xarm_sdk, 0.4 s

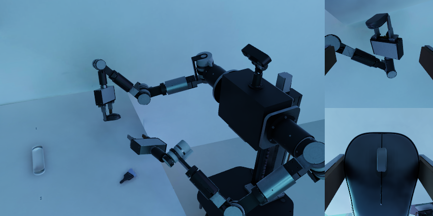R 681 -462 115, 7 38 -92, -71 -63 -31, 57. L 637 -141 190, 10 -97 -23, 95 3 31, 74. Base. Camera 1090 1096 1255, -36 -74 -56, -90 43 0
right.set_servo_cartesian([681.0, -462.5, 114.6, -161.3, 13.4, -44.2])
right.set_gripper_position(657)
left.set_servo_cartesian([636.9, -140.7, 189.7, 126.3, 67.6, 40.1])
left.set_gripper_position(849)
base.move(0.0, 0.0, 0.0)

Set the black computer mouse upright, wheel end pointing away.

right.set_servo_cartesian([682.4, -482.6, 105.8, -163.6, 9.4, -38.0])
right.set_gripper_position(595)
left.set_servo_cartesian([637.0, -140.6, 191.4, 126.5, 67.7, 40.3])
left.set_gripper_position(843)
